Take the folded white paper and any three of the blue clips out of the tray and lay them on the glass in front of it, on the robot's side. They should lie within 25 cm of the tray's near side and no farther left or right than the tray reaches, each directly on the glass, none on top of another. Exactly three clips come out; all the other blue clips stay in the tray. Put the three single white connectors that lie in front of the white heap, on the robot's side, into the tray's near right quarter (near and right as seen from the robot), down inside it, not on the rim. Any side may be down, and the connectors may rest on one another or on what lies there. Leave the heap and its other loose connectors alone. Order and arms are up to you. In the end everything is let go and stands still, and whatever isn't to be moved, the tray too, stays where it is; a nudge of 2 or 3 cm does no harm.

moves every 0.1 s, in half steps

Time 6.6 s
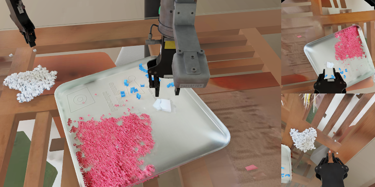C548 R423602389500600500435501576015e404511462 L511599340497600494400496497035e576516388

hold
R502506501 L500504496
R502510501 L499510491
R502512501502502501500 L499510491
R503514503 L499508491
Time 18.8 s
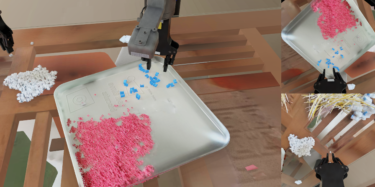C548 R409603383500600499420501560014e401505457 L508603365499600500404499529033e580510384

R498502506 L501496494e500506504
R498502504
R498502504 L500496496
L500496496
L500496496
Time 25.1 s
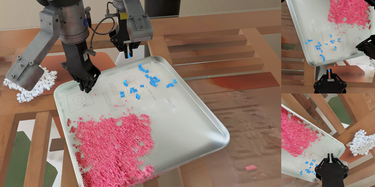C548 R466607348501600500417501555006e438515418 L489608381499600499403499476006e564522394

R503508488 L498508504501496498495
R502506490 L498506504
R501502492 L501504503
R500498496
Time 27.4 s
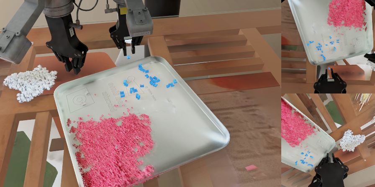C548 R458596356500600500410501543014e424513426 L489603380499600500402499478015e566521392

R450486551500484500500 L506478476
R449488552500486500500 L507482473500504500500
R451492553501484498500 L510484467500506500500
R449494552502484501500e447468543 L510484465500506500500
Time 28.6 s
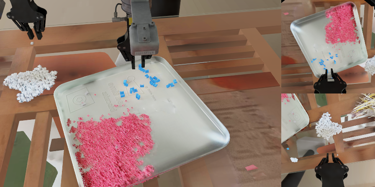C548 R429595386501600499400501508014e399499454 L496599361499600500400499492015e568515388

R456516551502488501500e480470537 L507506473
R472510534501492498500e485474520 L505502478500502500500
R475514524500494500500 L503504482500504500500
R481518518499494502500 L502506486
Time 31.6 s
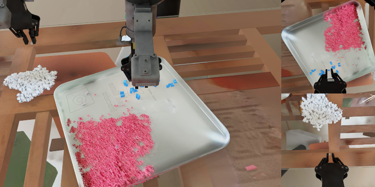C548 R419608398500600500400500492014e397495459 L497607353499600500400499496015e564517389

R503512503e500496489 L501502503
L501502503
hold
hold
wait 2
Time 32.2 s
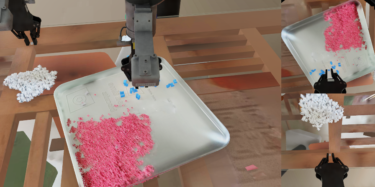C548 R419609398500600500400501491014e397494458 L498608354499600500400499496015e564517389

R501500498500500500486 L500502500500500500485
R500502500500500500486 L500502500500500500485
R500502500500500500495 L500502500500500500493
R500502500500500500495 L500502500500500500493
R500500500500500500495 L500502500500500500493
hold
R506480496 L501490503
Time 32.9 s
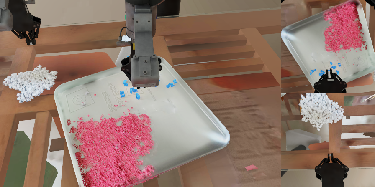C548 R419609398501600501400501492006e397494457 L497608354499600500400499497008e564517389

R514462493 L500480504
R530452471498506499495 L499474508
R541454459497510501495 L498472510
R541464461497506501495 L499476508
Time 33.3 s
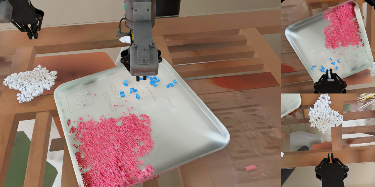C548 R425601394500600501400500497006e397494456 L497604356500600500400500497008e566517389

R544474458498504499495 L499480513
R547478451498508499495 L498480521
R550478445496508498495 L498480525
R547482442498508499495 L497484532
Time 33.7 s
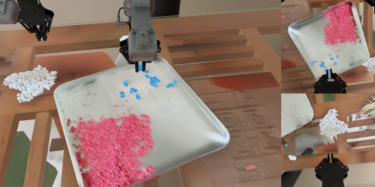C548 R434597385501600501400501503006e400497448 L497600360500600500400500497008e568517389

R546486439498510499495e524508443 L498486536
R546488439497508501495e526508444 L497488538
R540492441499508502495 L497494538
R544498438498508499495 L500496535
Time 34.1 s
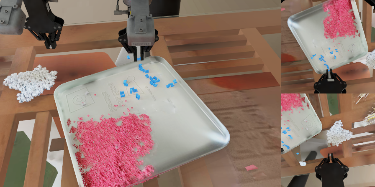C548 R443596374501600501400501509006e406499437 L496598369499600500400499496008e571517389

R542498437497508501495 L500496535
R540500437500510500495 L498502534
R541502435498510499495 L498506536
R536504435497510501495 L500508537
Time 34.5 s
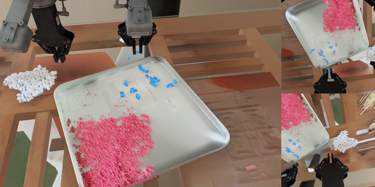C548 R450596363501600500401500516006e413502428 L495599375499600500400499496008e571517389

R536510437500510500495 L500514537
R532516435500510500495 L499520532
R529514443498508499495 L498520530
R520508463e541518480 L498512521
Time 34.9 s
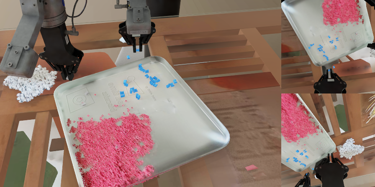C548 R457600350500600500402500522006e425505418 L495603382500600500400500496008e571520391

R512514472500504500495e536520487 L497512512
R512526481 L497514507
R513526486501504498495 L499516506
R507520488 L500514504
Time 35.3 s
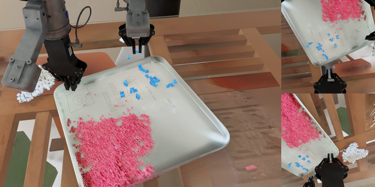C548 R459603346501600499403501525006e432507416 L495606383499600500400499497008e571521392

R504518491 L500510504
R505514493502502501495 L499508502
R505512493 L499508502
R505512493 L499508502
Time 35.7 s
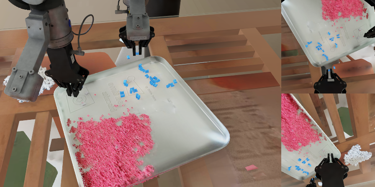C548 R459606344501600500403501526006e436508414 L495608384499600500400499497008e571521393

R503512493500502500495 L498508504
R502508494 L499506502
R502504496
hold
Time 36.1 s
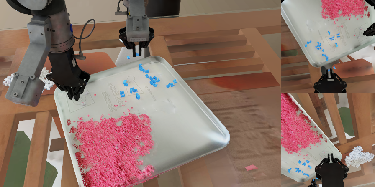C548 R460608343501600500404501527006e438508413 L495609385499600500400499497008e570522393

hold
hold
hold
R498500499500500500514 L500498500500500500514
R498500499500500500509 L500498500500500500508
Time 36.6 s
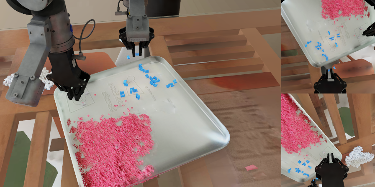C548 R460608343501600500404501527008e438508413 L495609385499600500400499497010e570522393

R500500500500500500505
hold
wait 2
R495484502 L499482493
R490470502497500501500 L497464488
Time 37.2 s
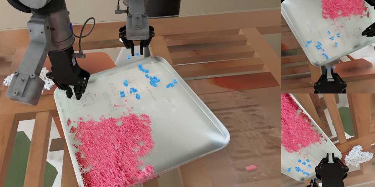C548 R459606344500600500404500526014e436508414 L495606384500600501400500497016e570521392

R474456504493500501500 L489454460
R463452510491500501500 L485456439
R452454515493502501500 L482468425497498501500
R450458516493502501500 L479480426
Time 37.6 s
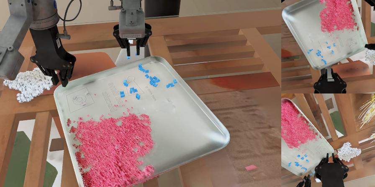C548 R452597346499600495404501526014e425505419 L492599373500600500400500497016e567517389

R456466512493500501500 L483486438
R453468513492500503500e455496539 L482492436499496502500
R452468515492502503500e459496541 L482500436
R457476519494502499500 L484500441e462496503
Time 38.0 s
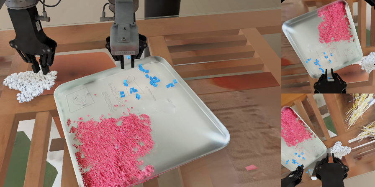C548 R443591349498599490404500526014e416504426 L489599360499600499400499495016e561514387

R473488512 L490498463e473502506
R476492509 L491508476
R478492510497500501500 L492516477
R475490509 L493512475
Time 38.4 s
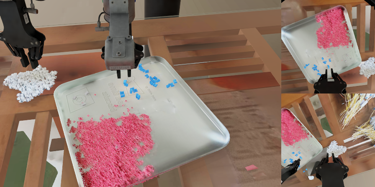C548 R438588350497599488404500527014e412502430 L487600355499600500400499495016e556514388

R483492510 L494508478
R486494507498500499500 L496506483
R489496506 L496506485
R487496505 L496506485e481504509
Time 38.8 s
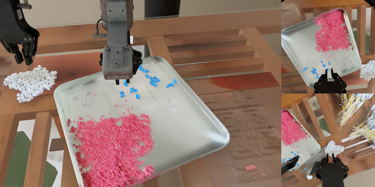C548 R435587351497599487404501527014e410501432 L487602351499600499400499495016e553513388

R487496505498500499500 L496506485500498500500e480504511
R487494505 L494508493
R491498505 L496506494
R498500504 L497500497
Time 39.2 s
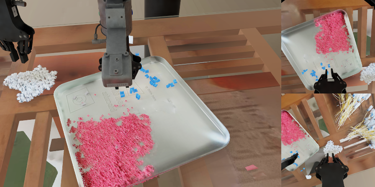C548 R433586352497599486404501527014e408500434 L486603349499600500400499494016e550513389

hold
hold
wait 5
L500504500
L499510502
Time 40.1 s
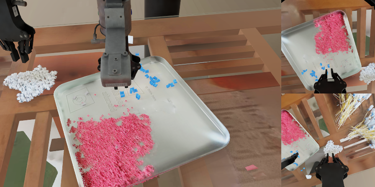C548 R434586352497599486404501526014e408501434 L486603349499600500400499494016e550513389

L501512503
L501514503
L503516503
L503518503
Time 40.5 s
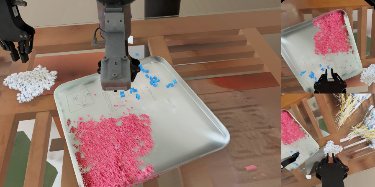C548 R433586352497599486404501526014e408501434 L485605349498600500400498494016e548513390

L503518503
L502518505
L502512505
L503506503
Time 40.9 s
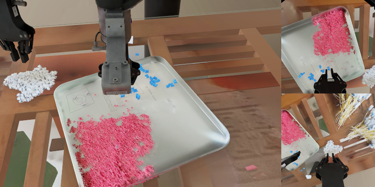C548 R433586352497599486404501526014e408501434 L485607349499600500400499494016e547513391

L503504503
L501504503
L501504503
L504502502
L502502501
hold
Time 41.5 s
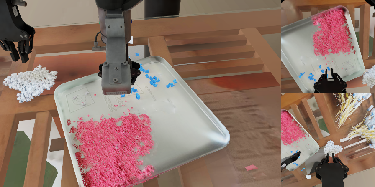C548 R433586352497599486404501526014e408501434 L486608349499600500400499494016e547513391

hold
hold
hold
L499502502500500500484
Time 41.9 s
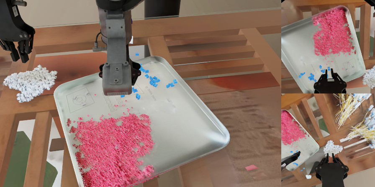C548 R433586352497599486404501526014e408501434 L486608349499600500400499494012e547513391

L499502502500500500484
L500502500500500500493
L501500498500500500493
L500500500500500500493
hold
L505480509
L509462519
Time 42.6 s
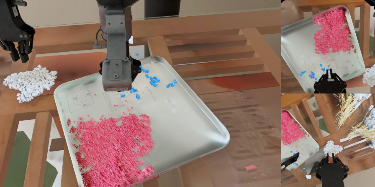C548 R433586352497599486404501526014e408501434 L486605351500600500400500494008e550514390

L514462539
L520470556
L519478558
L520486561
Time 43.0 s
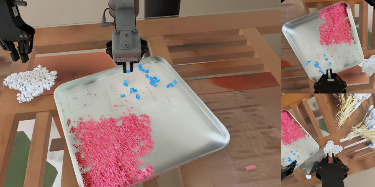C548 R433586352497599486404501526014e408501434 L490600361499600500400499494008e562518390

L525492565
L528496571
L520498541
L519504536
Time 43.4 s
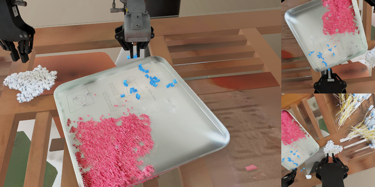C548 R433586352497599486404501526014e408501434 L494599372499600500400499494008e570518390

L524508551
L527512564
L519508543
L514516528
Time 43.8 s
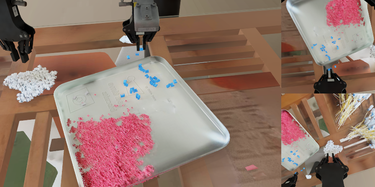C548 R433586352497599486404501526014e408501434 L498601381499600500400499494008e575520391

L512522523
L511524524
L509518519
L507514514e503496497
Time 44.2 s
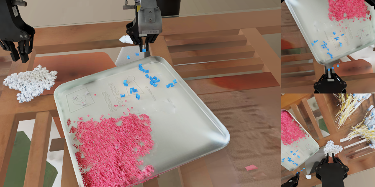C548 R433586352497599486404501526014e408501434 L499605386499600500400499494008e576521393

L506512511e502494494
L506508507
L506508507
L505510509
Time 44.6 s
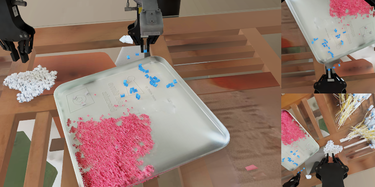C548 R433586352497599486404501526014e408501434 L500608387499600500400499494008e577521393

L505510509
L502504505
hold
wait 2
L503500499500500500514
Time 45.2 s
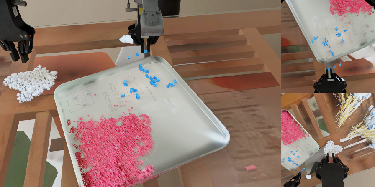C548 R433586352497599486404501526014e408501434 L501608388499600500400499494009e577521393

L503500499500500500507
hold
hold
hold
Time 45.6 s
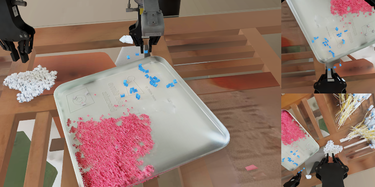C548 R433586352497599486404501527014e408501434 L501608388499600500400499494014e577521393

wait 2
L500486500
L500470500
L499452497
L497442497
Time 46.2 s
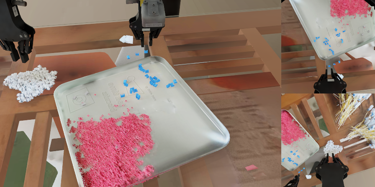C548 R433586352497599486404501527014e408501434 L501602389499600501400499494014e578519391

L497432497
L499424493
L501452487
L501484487
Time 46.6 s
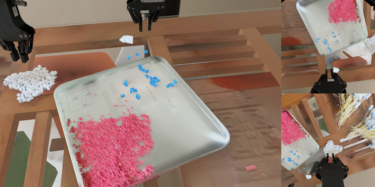C548 R433586352497599486404501527014e408501434 L500591389498600500400498494014e578510384

L503500497
hold
hold
hold
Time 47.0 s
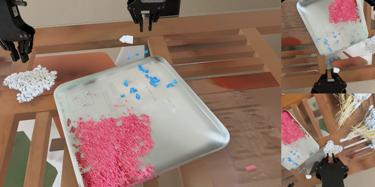C548 R433586352497599486404501527014e408501434 L501591388499600500400499494014e578510384

hold
hold
hold
hold
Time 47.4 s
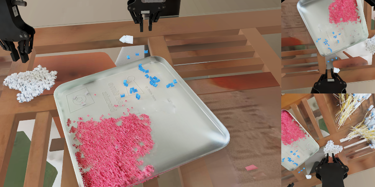C548 R433586352497599486404501527014e408501434 L501591388499600500400499494014e578510384

hold
hold
hold
hold
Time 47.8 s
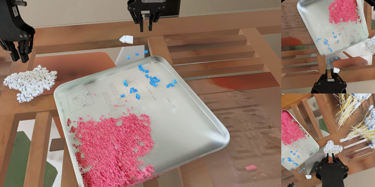C548 R433586352497599486404501527014e408501434 L501591388499600500400499494014e578510384

done
